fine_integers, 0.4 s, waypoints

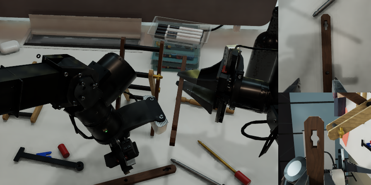R 439 -94 217, 27 96 -2, -2 -1 -100, 18. L 360 3 86, 16 -34 -93, -92 -40 -1, 37. Camera -28 -56 625, 72 7 -69, 10 -100 0
43915,-9417,21725,-15774,2332,-2006,1801,35964,329,8637,24284,-15889,4771,3662

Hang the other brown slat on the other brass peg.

43777,-9427,22561,-15595,2120,-2012,0,35494,-2572,6990,24275,-16184,4321,3602
